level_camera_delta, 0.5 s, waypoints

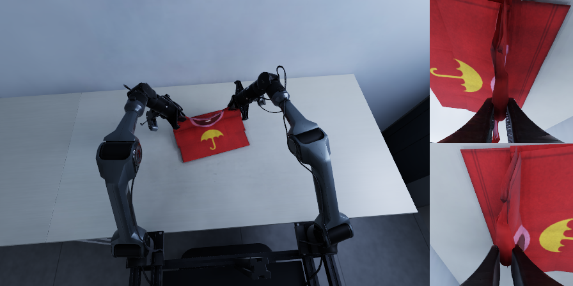R 57 791 570, -54 83 12, 16 24 -96, 11. L -147 781 513, 50 86 13, -33 5 94, 11. Camera 897, -1 89 45, 100 2 0

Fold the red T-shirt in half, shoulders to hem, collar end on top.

R488524540506504504489 L490530538502497496489
